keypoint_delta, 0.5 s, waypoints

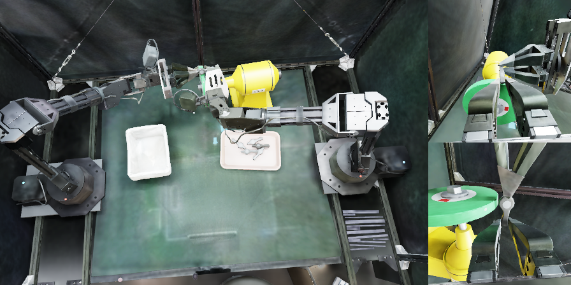R -18 799 512, -20 39 90, -13 -92 37, 12. L -71 798 506, 97 3 23, 23 -32 -92, 8. Camera 1044, -1 95 32, 100 1 0

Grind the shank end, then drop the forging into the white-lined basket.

R500511500496479510499500500 L501506500498502507501497493
